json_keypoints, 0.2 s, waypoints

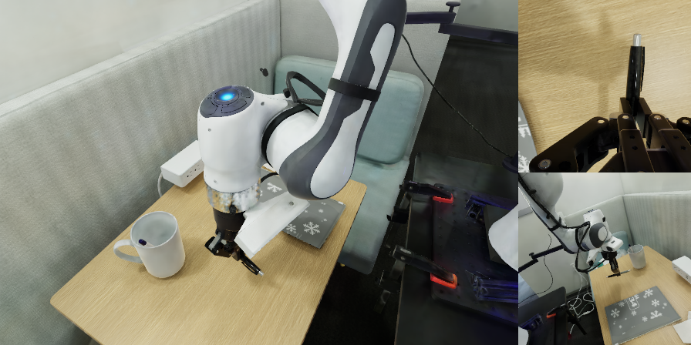R 486 171 69, 0 0 -100, 35 94 0, 11. Camera 308 478 604, 29 -68 -67, -92 -39 0
{"arm": {"points": [486.0, 171.5, 189.2, 480.3, 156.7, 69.2, 491.2, 186.0, 69.2]}}

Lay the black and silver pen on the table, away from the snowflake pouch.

{"arm": {"points": [479.2, 217.3, 191.0, 476.1, 207.6, 71.0, 481.9, 226.8, 71.0]}}
